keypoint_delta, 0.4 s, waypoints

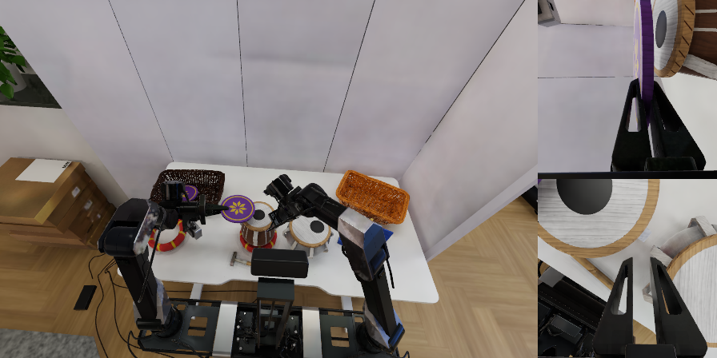R 55 715 436, -22 91 35, 85 1 53, 16. L -138 704 458, 99 12 12, -11 99 -9, 7. Camera 928, 2 76 65, 100 -2 0

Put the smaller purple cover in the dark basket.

R481532454544503534581494504 L482456500468537566469554576
